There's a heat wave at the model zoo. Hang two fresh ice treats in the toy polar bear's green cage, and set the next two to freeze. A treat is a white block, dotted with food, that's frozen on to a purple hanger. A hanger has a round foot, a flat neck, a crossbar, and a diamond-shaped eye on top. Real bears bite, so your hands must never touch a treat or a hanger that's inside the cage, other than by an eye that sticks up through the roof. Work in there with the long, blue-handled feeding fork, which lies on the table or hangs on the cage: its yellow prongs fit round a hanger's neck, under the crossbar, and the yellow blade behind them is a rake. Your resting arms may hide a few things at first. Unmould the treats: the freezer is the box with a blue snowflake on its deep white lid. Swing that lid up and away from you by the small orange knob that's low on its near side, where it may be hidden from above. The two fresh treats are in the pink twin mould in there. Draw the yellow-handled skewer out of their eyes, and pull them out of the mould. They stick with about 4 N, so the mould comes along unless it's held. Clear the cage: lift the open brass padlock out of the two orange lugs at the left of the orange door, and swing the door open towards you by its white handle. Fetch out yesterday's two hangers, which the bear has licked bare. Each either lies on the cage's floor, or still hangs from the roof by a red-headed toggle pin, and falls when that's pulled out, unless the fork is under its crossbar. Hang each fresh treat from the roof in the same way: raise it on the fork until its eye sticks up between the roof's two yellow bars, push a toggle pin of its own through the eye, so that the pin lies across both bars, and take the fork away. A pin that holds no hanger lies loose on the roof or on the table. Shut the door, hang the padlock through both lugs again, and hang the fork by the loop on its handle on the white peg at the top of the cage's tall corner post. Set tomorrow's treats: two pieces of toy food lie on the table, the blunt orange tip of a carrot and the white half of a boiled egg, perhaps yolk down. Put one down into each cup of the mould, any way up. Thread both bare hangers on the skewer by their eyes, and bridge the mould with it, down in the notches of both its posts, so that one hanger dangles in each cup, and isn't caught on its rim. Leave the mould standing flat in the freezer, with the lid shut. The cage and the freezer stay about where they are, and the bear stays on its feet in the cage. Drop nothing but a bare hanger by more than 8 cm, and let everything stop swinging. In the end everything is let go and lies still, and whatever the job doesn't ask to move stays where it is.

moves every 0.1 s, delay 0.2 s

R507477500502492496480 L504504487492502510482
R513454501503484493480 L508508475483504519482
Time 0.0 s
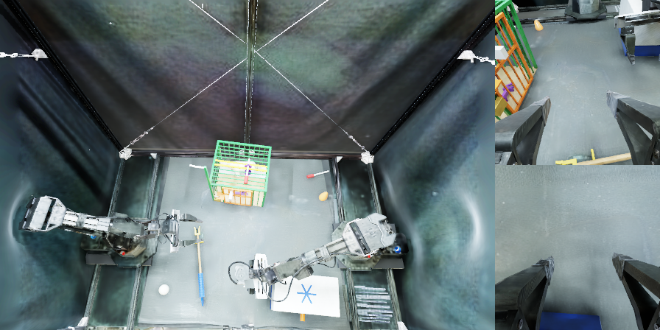C564 R505798269453588496500504600061 L463771312596528506505503400061

R513432500503481493488 L508508470480503525489
R512423499502481494500 L506508474481500528500
R521429490503480493500 L502511485485493530500
R528434482504478492500 L499512496492489531500
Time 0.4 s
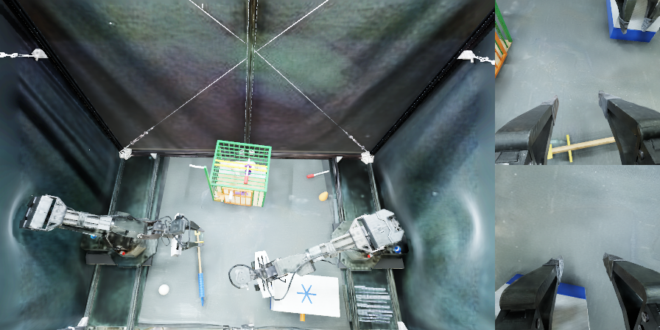C564 R511786270464593493479499598041 L464776305586550496504484401043

R537450468505477493500 L497513507499486529500
R544464457505477494500 L496512513501483527500
R547472451506477495500 L498510521505478523500
R547475452507477496500 L499509527508475520500
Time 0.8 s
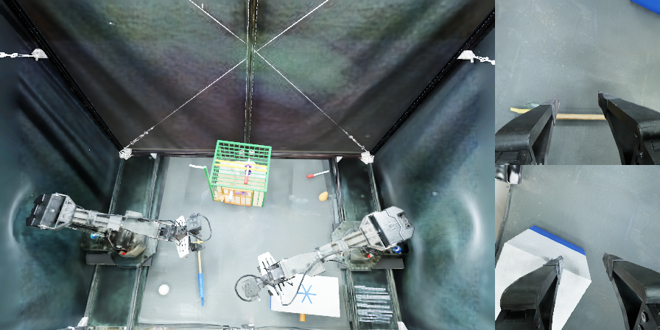C564 R523769264479597492454497589041 L462783304562579499529476407043

R547476453507477497500 L502506531512474515500
R546476454507477497500 L505504535515474511500
R546476455508478497500 L509502538519474505500
R547477455508478497500 L512500539521474502500
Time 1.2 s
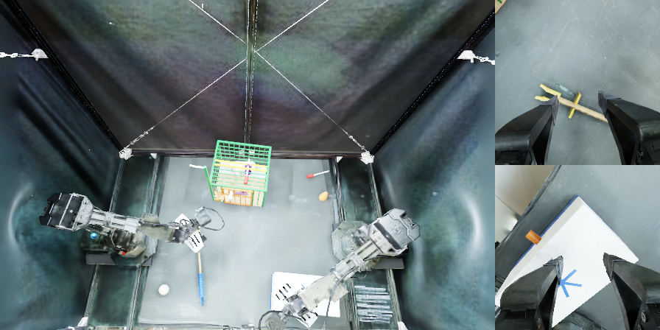C564 R541764248489599497431494572041 L459788314536591523563495423043

R541499461510474498500 L515496537522475497500
R534518468512471498500 L518493537524476493500
R518540483513473499500 L521491534525478489500
R506554497512476500500 L523489531525480486500
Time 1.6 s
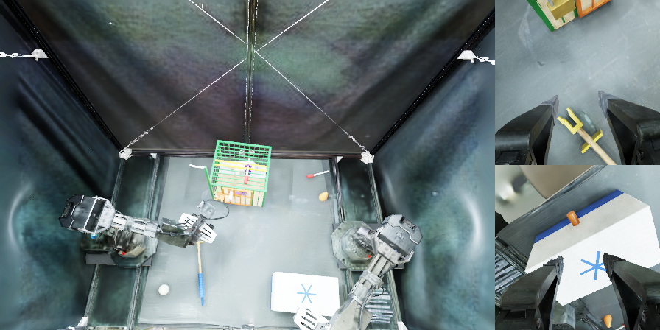C564 R557761234493600506412491547041 L462791328519582554587511451043

R498563506511478500500 L525486528525482483500
R495565508511479500500 L526484525525483481500
R498541504507486500500 L519485515517491487500
R501518501503493500500 L511488506509497494500
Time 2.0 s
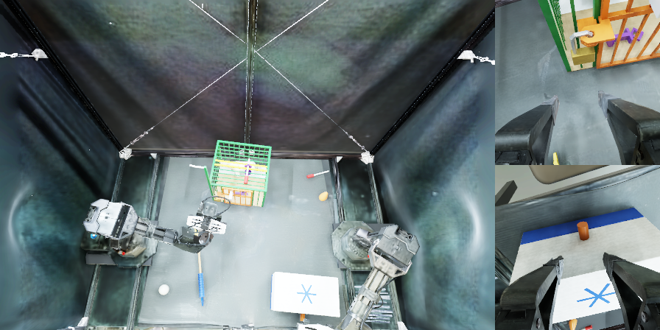C564 R559780233490598518402487518041 L468790339512560579598506481043

R502504499 L506490500503500497500
L505491499
L505491499
L505491499
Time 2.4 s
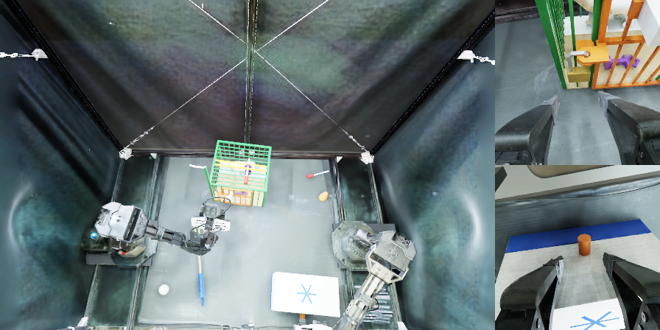C564 R558787234488597521401486509041 L470789342511551585599501487043

L503493499
L502495499
L501496500
L500498500
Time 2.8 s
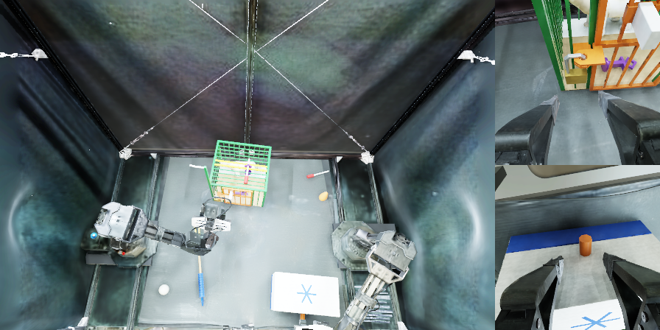C564 R559787234488597521401486508041 L471787342511550586599500487043

hold
hold
hold
hold
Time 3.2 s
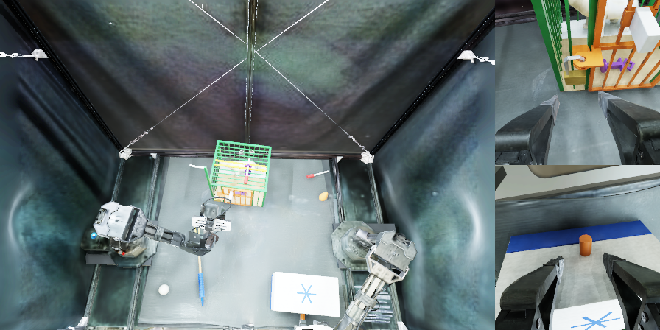C564 R559787234488597521401486508041 L472787342512550586599499487043

R496509505500501501500 L499503508501499501500
R494518509 L498506515
R493518509501502501500 L497508517
R493517509 L497509515
R494515507 L495510512500499503500
R495514506 L495511509501499503500
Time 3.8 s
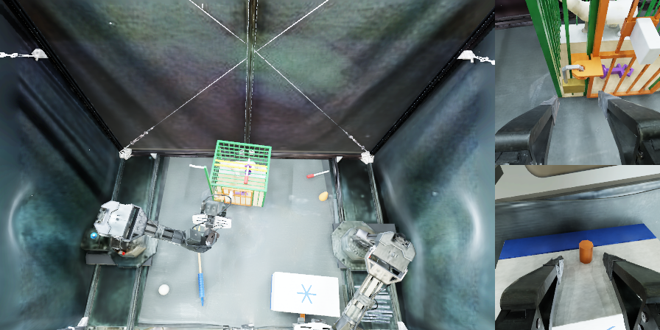C564 R558792235487597522401485507041 L473786345513549586599498487043

R495512505 L495510508501499503500
R496510506500502501500 L494510508500499503500
R496507505 L494508507500499503500
R497504503 L495510508500500503500
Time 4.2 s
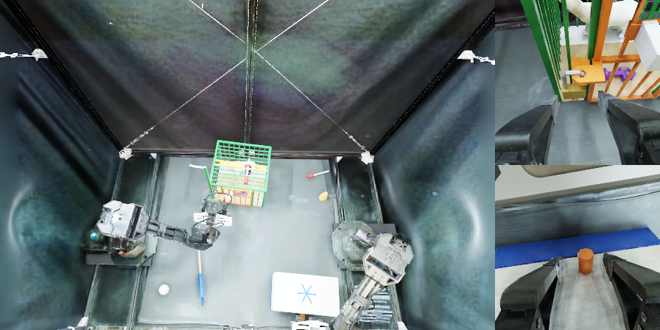C564 R557797237487597522401485507041 L473788347512549586599498487043

R497502503 L496511508500500503500
R497501503 L497512509500500503500
R497501503 L496510507
R497500502 L495508505
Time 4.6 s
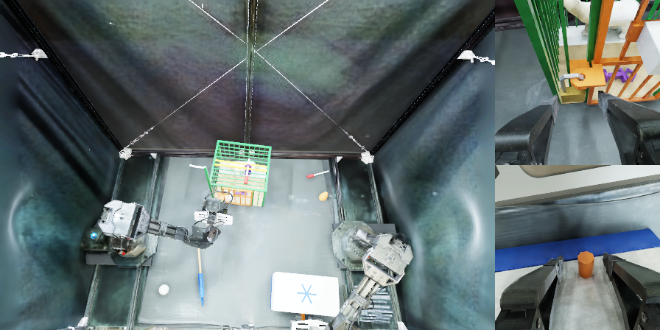C564 R557798237487597522402485508041 L473789348513549586599498486043

L495507503
L495507503
L495506503
L495506503
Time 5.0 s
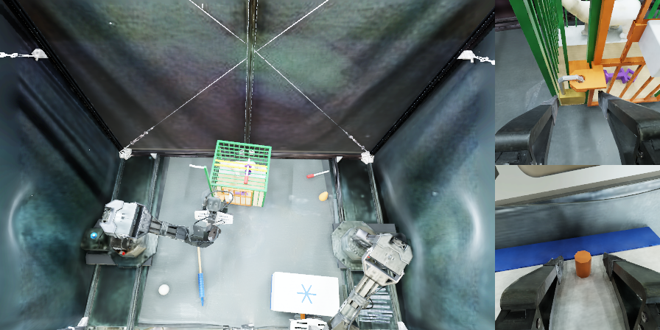C564 R556798238487597522402484509041 L474790349513549586599499486043

L495505502
L496504502
L497502501
hold
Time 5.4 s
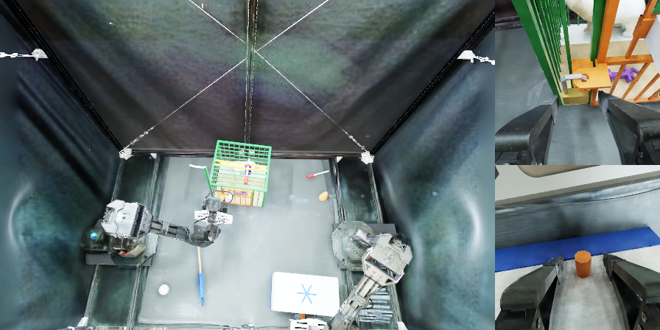C564 R556798238487597522402484509041 L473791350512549586599500486043

hold
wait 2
R500500500500500500495
R500501500500500500495
R500500500500500500490
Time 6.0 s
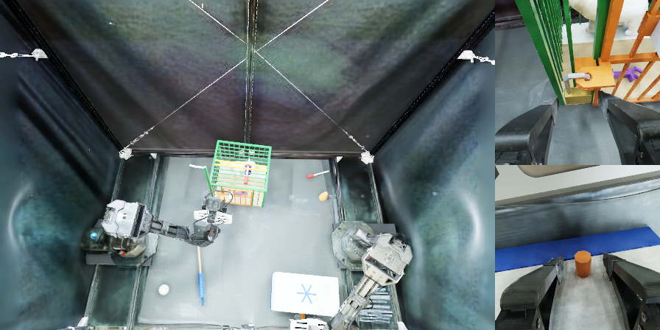C564 R556798238487597522402484509040 L472791350511549586599501487043

R500500500500500500490
R500500500500500500490
R500500500500500500490
R500500500500500500490
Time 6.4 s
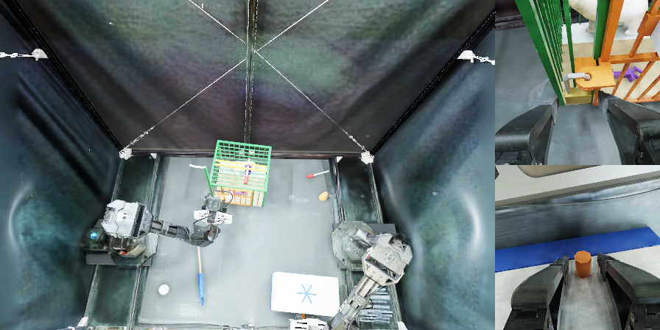C564 R556798238487597522402484509027 L472791350511549586599501487043

R500500500500500500490
R500500500500500500491
R500500501500500500493
R500500500500500500495
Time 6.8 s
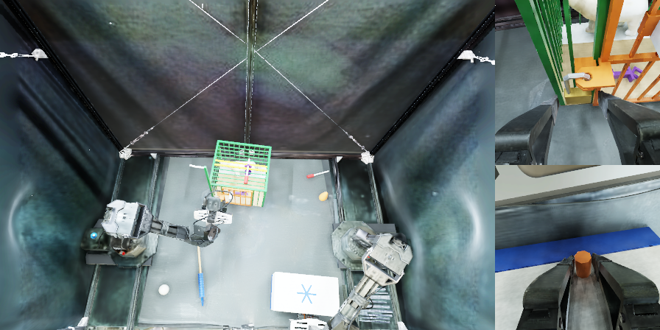C564 R556798238487597522402484509016 L472791350511549586599501487043

R500500500500500500495
R500500500500500500505
hold
R499500502
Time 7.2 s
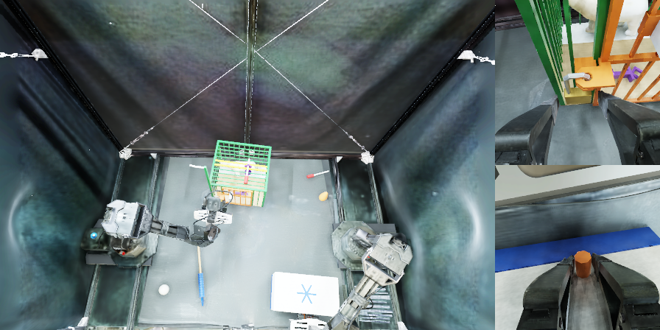C564 R556798238487597522402484509016 L472791350511549586599501487043

R498500503
R497484507492502501500
R496468512484504502500
R495456519479505503500
R495454525478505503500
R495458532477505503500
R495461538478505503500
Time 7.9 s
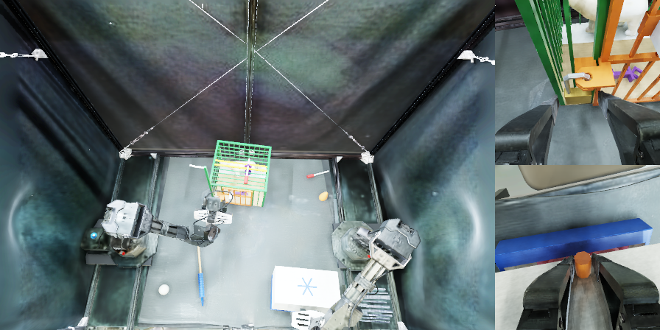C564 R556788240486599504402486515016 L472791350511549586599501487043

R495468541479506503500
R495475542481506502500
R495483534485505502500
R496487535486505501500
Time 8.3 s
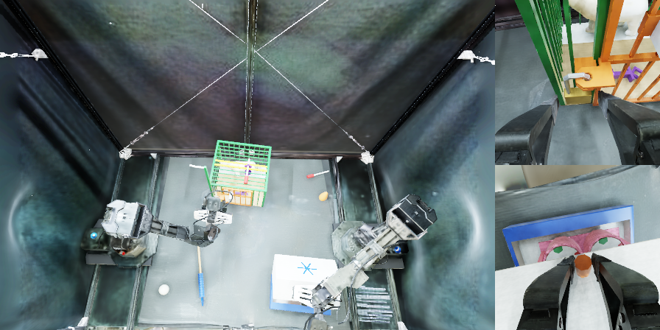C564 R556775251484596477403489522016 L472791350511549586599501487043

R498489537484505501500
R498491534486505501500
R498493531487504501500
R501496526487502501500
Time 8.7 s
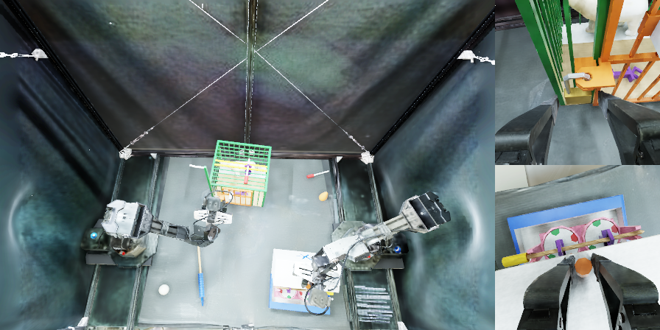C564 R556769263481590460404492527015 L472791350511549586599501487043

R501496522488502501500
R501496518490502501500
R502498512490500500500
R502498509491499500500
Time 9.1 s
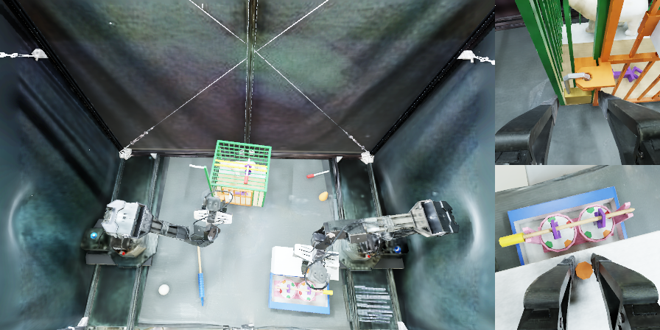C564 R557768272479583448405494530015 L472791350511549586599501487043

R502498507492499500500
R502498505492499500500
R501497502493499500500
R503497500492497500500
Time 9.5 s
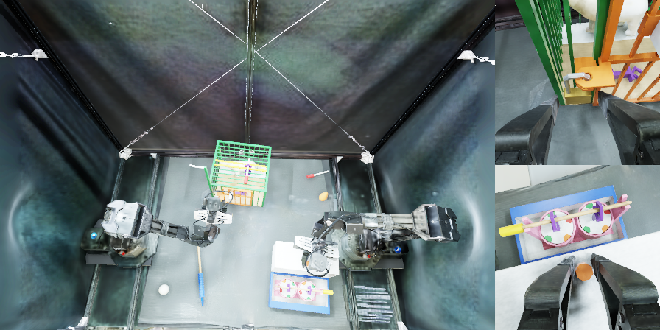C564 R558768277479579442404496529015 L472791350511549586599501487043

R504498500490495500500
R503499498491496500500
R501499498494498499500
R500500497497499499500
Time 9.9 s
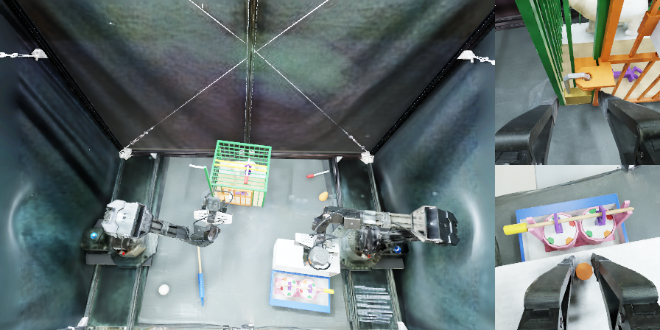C564 R559767279480574436403497526015 L472791350511549586599501487043

R501500497
R500500497
R500500497
R500499497
R500500498
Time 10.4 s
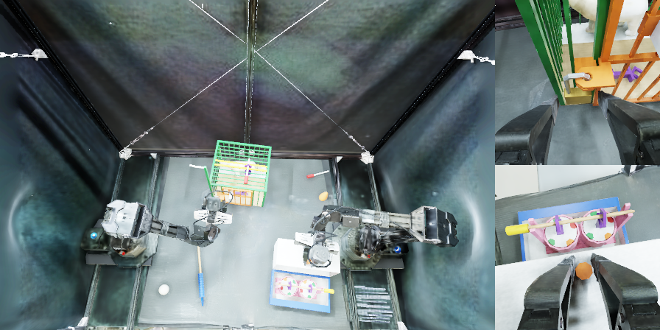C564 R559767279481572434403497525015 L472791350511549586599501487043

hold
hold
hold
hold
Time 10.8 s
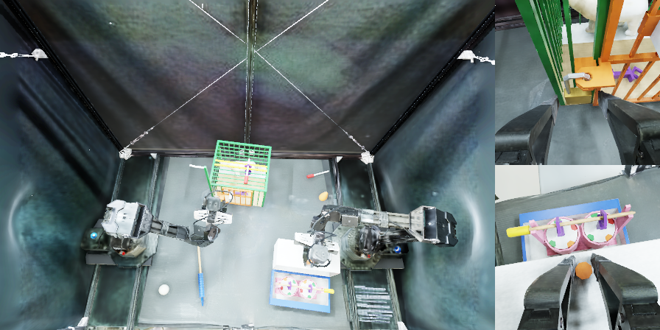C564 R559767278481571433403498525015 L472791350511549586599501487043

L501500499500500500460
L501500500500500500460
L500500500500500500472
L500500500500500500473
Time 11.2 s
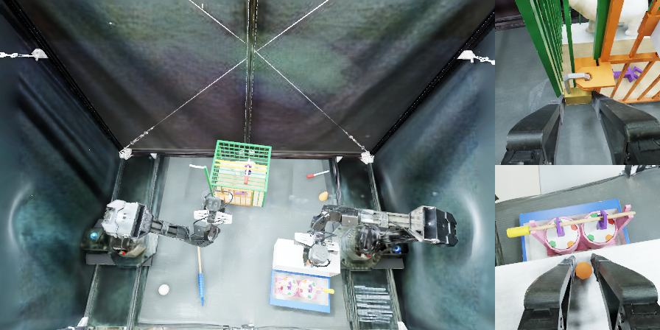C564 R559767278481571433403498525015 L472791350511549586599501487028

L500500499500500500473
L500500500500500500473
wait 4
L500494500
L500487500
L501486499
L502489499
L499492497
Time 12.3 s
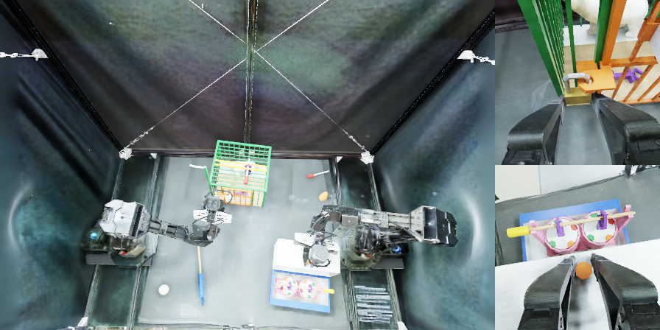C564 R559767278481571433403498525015 L472789350511549586599501487028

L496495496500501499490
L493497491
L492499487
L493500487500502500490
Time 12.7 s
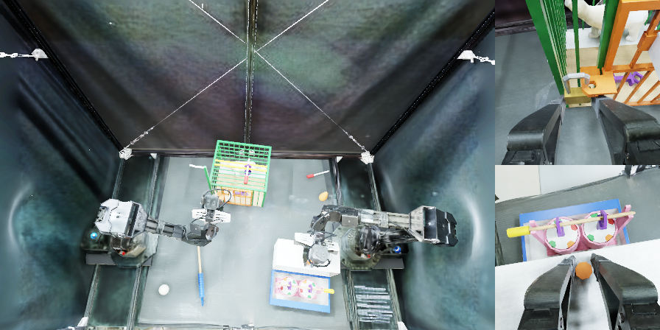C564 R559767278481571433403498525015 L470787350511549586599501487028

L495500488
L495500490
L496500490
L496500491500499500490
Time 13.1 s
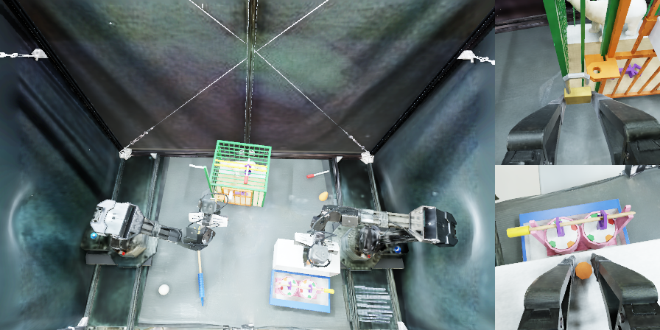C564 R559767278481571433403498525015 L468787346512549586599501485028

L496501491
L497501492
L498501494
L499501496
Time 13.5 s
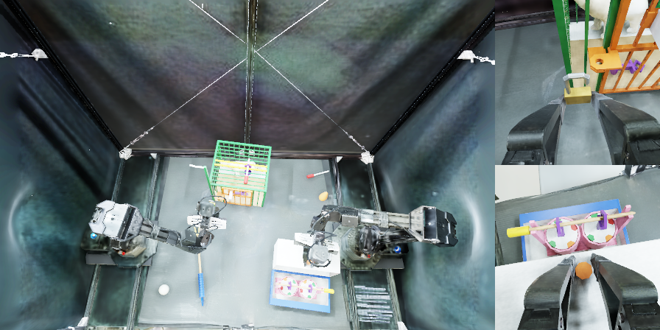C564 R559767278481571433403498525015 L467787343511549586599501486028

L499500497
L499501498
hold
hold
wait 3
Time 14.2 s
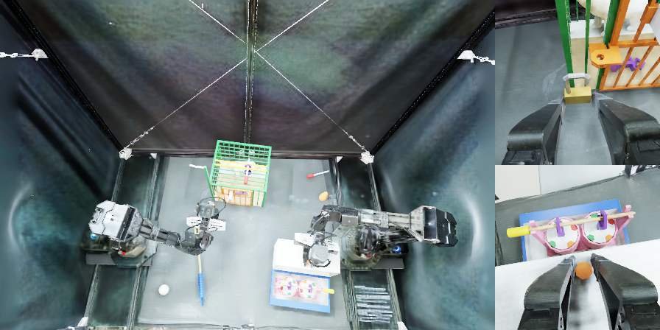C564 R559767278481571433403498525015 L467787342511549586599501486028

hold
L486503504
L472506509
L465508511
L462509513
L461509514
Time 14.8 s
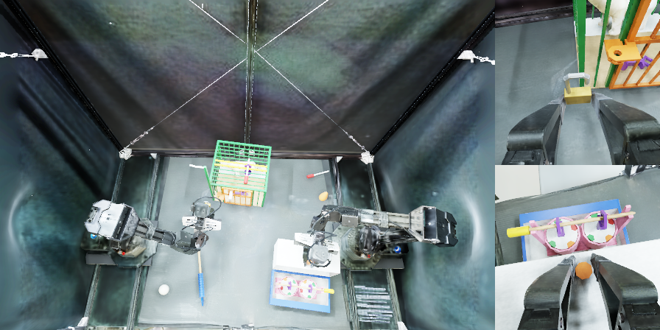C564 R559767278481571433403498525015 L461788343512549586599500486028

L461510515500500502490
L462512517
L463514520
L465514520500501502490
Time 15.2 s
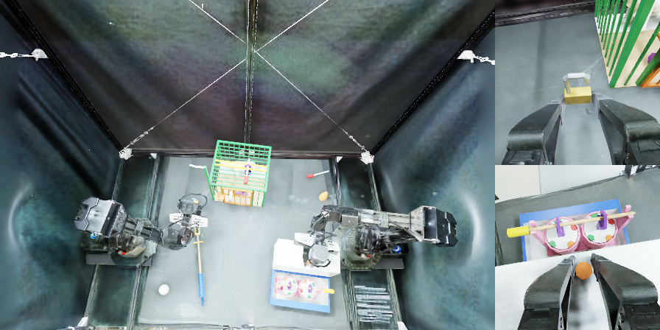C564 R559767278481571433403498525015 L447791347513550586599500485028

L477518526
L489520530
L495521530
L496517522500500503490
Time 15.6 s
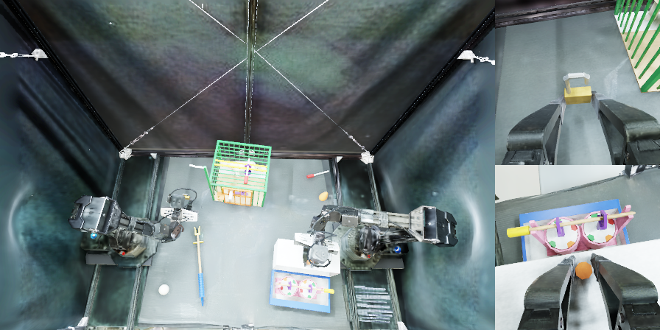C564 R559767278481571433403498525015 L438796355514549586599500484028

L497518514500501503490
L498519509
L497518507
L496516506
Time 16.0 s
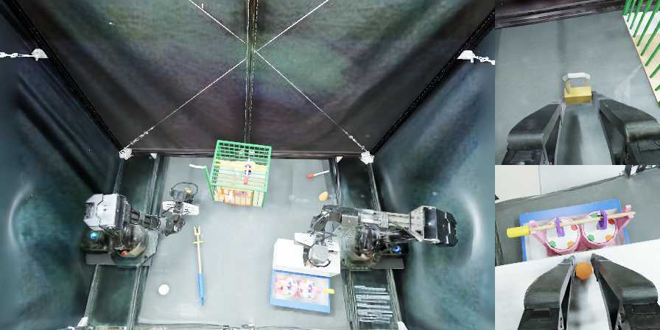C564 R559767278481571433403498525015 L438801362514549586599500484028

L496513505
L496510504
L496510502
L497511502
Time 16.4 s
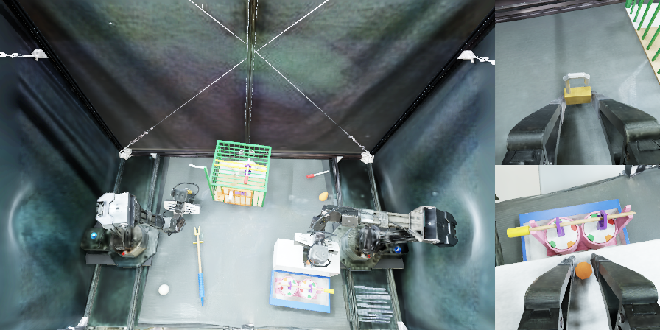C564 R559767278481571433403498525015 L438806364514549586599501483028

L497511502
L497509502
L497506502
L498503503
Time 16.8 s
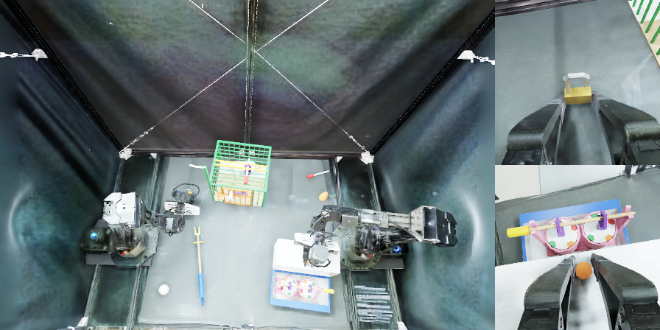C564 R559767278481571433403498525015 L438809363514550586599501483028

L498502502
L498502502
L497502502
L498501502
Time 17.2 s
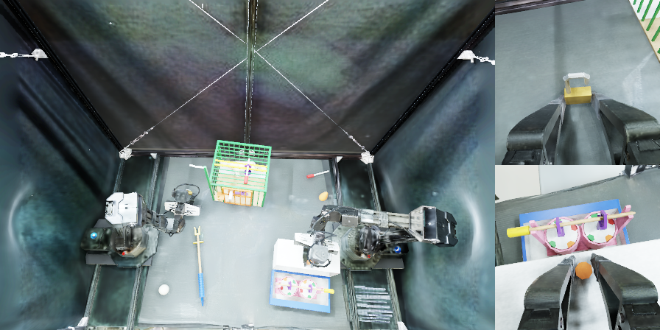C564 R559767278481571433403498525015 L438809364514550586598502483028

L499501502
hold
hold
hold
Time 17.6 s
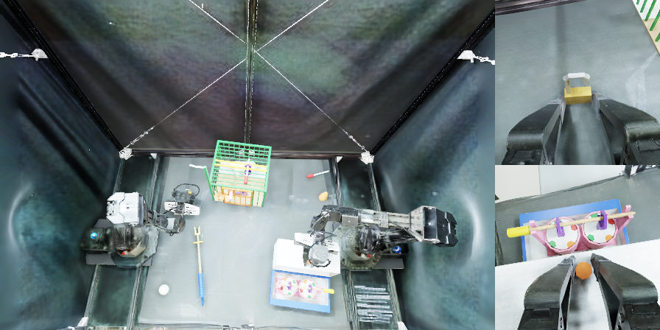C564 R559767278481571433403498525015 L437809364513550586599502484028

hold
R500500500500500500526 L500500500499500500517
R500499500500500500526 L500500500499500500517
R499500501500501500516 L500500500500500500515
hold
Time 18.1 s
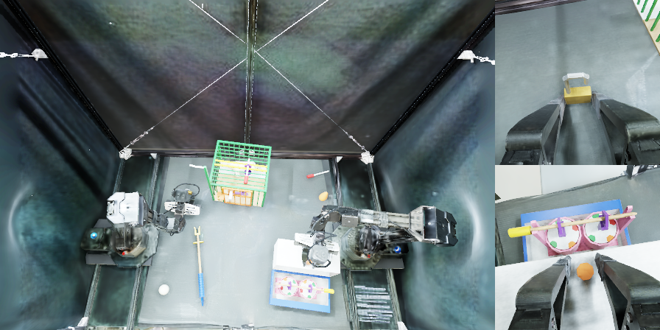C564 R560767278482571432403499524031 L437810364513550586599502484035

R498499501 L501500498
L502500498
L501500499
hold
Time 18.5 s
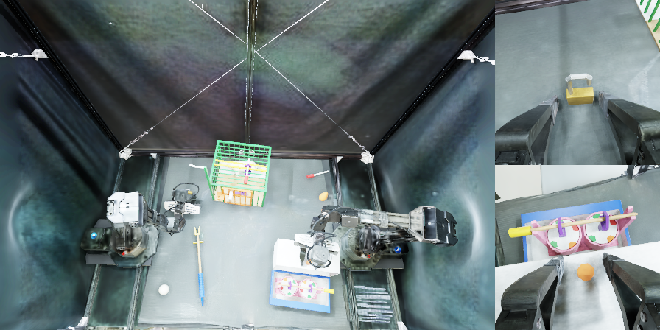C564 R560767278482572432403499524040 L437810364512550586599502485044

hold
R504487509500499500500
R508474518500498500500
R509465512508492509500 L499493488
R511463500515485517500 L499484476499500499500
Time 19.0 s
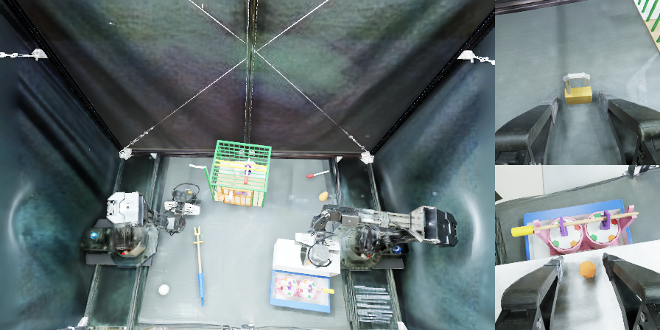C564 R561765279483571432403500524040 L437810364513550586599502484044

R512466488519479522500 L514475464498509498500
R512469483520478523500 L523471460497515498500
R512476481520478522500 L532470459497519498500
R512479480520478522500 L535470459497521499500
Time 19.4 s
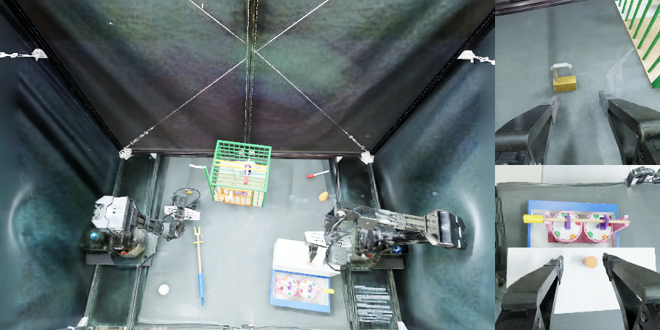C564 R565754279480578441402480506040 L441803355519550584597500478044

R513487478521477520500 L538470458497522498500
R514492476522477519500 L543468457497522496500
R512500477522476518500 L546472456498522496500
R510506480522475518500 L548476454499523496500
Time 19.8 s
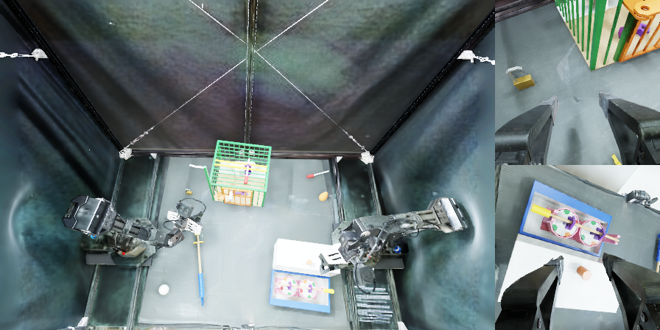C564 R571749272475586456413460472040 L453793341540553575588499453044

R507516485523476516500 L549484452500523495500
R506524488524476514500 L550489451501524494500
R504530490525475512500 L551494450502524494500
R503532490526475511500 L551495450502524495500
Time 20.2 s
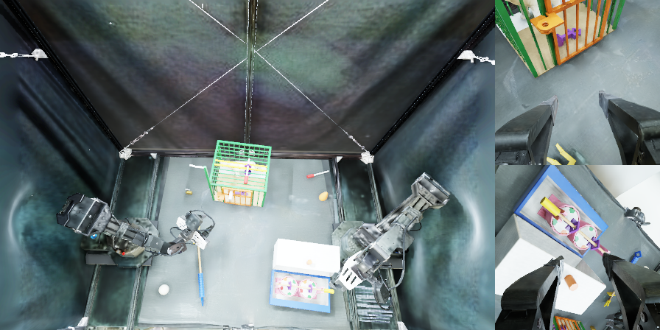C564 R576753265469590471435457437040 L469787325561551560572496430044

R503533491526476510500 L551496449502524495500
R504533491526475508500 L551496449502523494500
R504532491526475507500 L551495448502523493500
R504532491527474506500 L551495448502523493500
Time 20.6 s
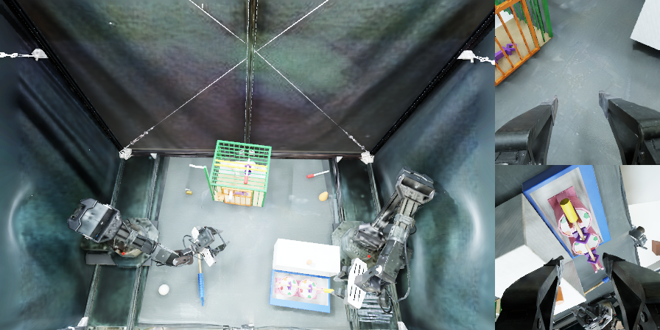C564 R579764262465593489462475411040 L485786308579546541549495413044

R502521494518483505500 L551494448503523492500
R499510498509491503500 L551493448504523491500
R497501500503497502500 L550493448504523490500
R497500500502498502500 L550492449504522490500
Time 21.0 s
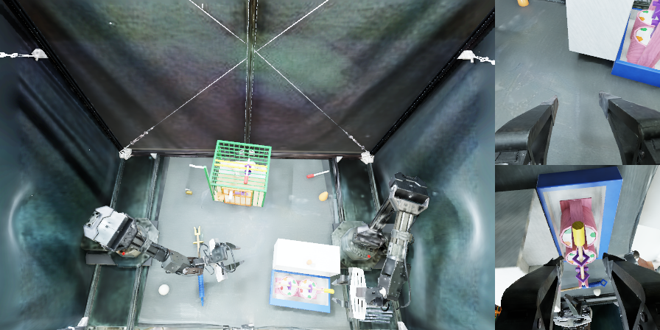C564 R581773259461592503485497401040 L502787291590539519523495403044

R498500500 L550492450504522490500
R498500500 L551491453504521489500
L534489471503513492500
L518489489501506495500
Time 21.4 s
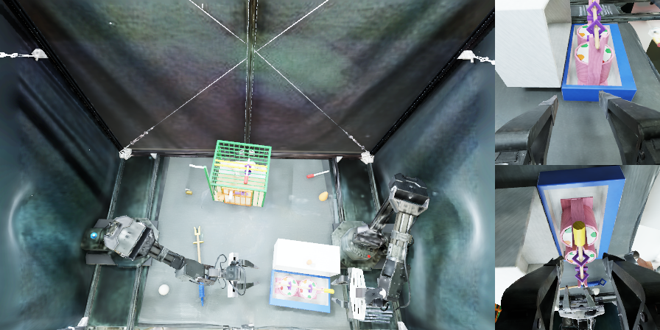C564 R580774259460592504486498401040 L519788272595529495495499400044

L509488499499501497500
L507488502
L506488503
L506488503499499497500
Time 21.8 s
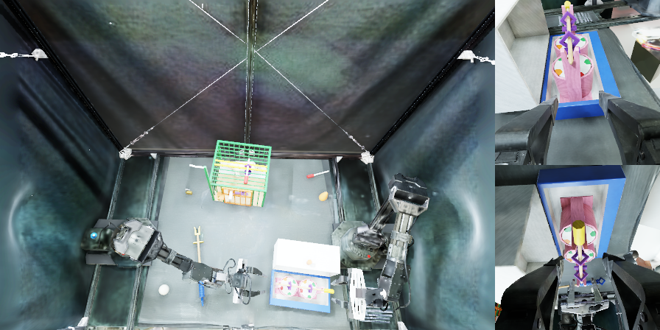C564 R580774259459591504487499401040 L524788266595527487486502401044

L505490503
L503492502
L502493500
L501494500
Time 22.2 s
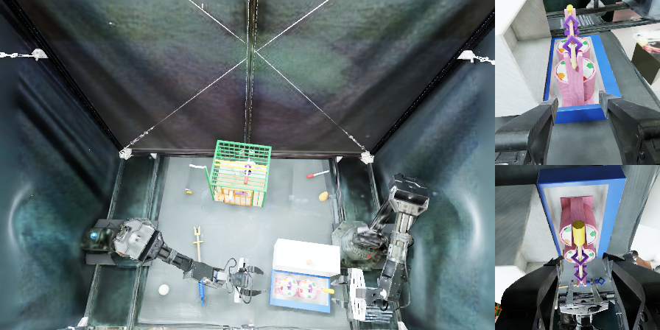C564 R580774259459591504487499401040 L525787267596526487486502401044

L501495500
L501496500
hold
hold
